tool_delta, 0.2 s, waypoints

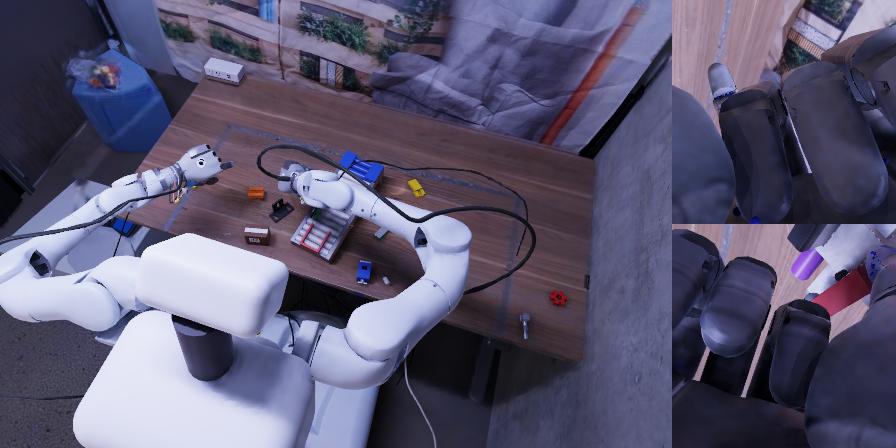R -104 1104 789, 38 79 48, 75 5 -66, 35, tips -52 -142 240, -48 -188 241, -19 -135 143, 4 -133 146, 21 -137 140. L -349 1083 836, -5 72 70, 70 -47 53, 50, tips -86 136 217, -86 199 218, -35 142 113, -14 142 110, 7 145 107. Camera 1221, 0 86 51, 100 0 0

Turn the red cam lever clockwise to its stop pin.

R499501501500500500514t497505501i499496501m500500500 L500500500500500500499t500500500i500500500m500500500
